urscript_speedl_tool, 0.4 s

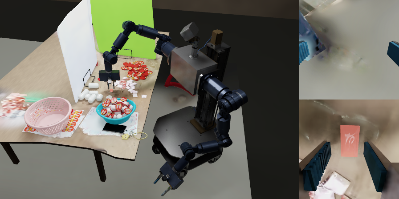R -316 1233 1574, 1 100 0, -100 1 -4, 37. L 63 1464 807, -63 69 -36, -49 1 87, 92. Base. Head -52 41. Camera 1266, 0 66 76, 100 0 0

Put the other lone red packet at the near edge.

speedl(in_tool([0.005, 0.006, 0.041, -0.01, 0.00, 0.07]), a=5) # right
rq_move(164) # right
speedl(in_tool([0.000, 0.000, 0.000, 0.00, 0.00, 0.00]), a=5) # left
rq_move(1) # left
set_base([0.000, 0.000, 0.000])
set_head([0.00, 0.00])
